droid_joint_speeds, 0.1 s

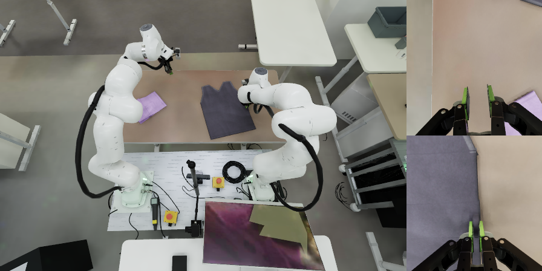R joints -5 0 12 -139 1 140 -3, 478 -349 24, 1 0 -100, 21 -98 0, 11. L joints -21 29 7 -80 -17 114 74, 689 173 149, 4 -21 -98, -98 -18 -1, 31. Camera -240 -25 1150, 41 -1 -91, -3 -100 0

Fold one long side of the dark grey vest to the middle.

[0.13, -0.40, 0.14, 0.19, -0.11, -0.60, 0.33, 1.00, 0.00, 0.00, 0.00, 0.00, 0.00, 0.00, 0.00, 0.65]
